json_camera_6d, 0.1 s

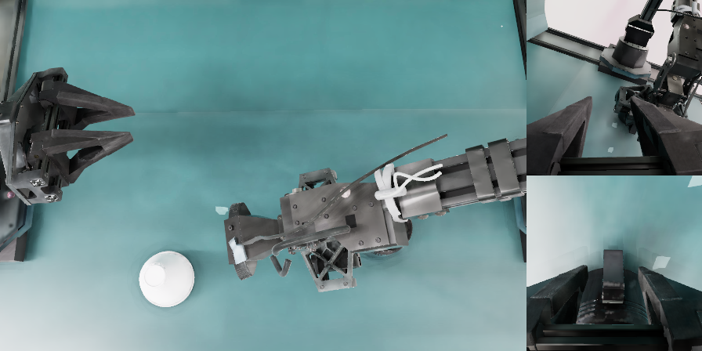R 107 85 657, 32 20 93, -14 -96 25, 39. L -153 -57 487, 99 -14 -1, 11 82 -56, 29. Camera 690, -1 -26 -97
{"right": {"position": [0.107, 0.085, 0.657], "rotation": [-0.936, 0.207, 0.284, -0.136, -0.958, 0.251], "gripper": 0.039}, "left": {"position": [-0.153, -0.057, 0.487], "rotation": [-0.088, -0.553, -0.829, 0.111, 0.821, -0.560], "gripper": 0.029}}

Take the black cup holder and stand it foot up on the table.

{"right": {"position": [0.104, 0.083, 0.646], "rotation": [-0.935, 0.208, 0.287, -0.136, -0.958, 0.251], "gripper": 0.040}, "left": {"position": [-0.152, -0.057, 0.487], "rotation": [-0.087, -0.553, -0.829, 0.109, 0.822, -0.560], "gripper": 0.030}}
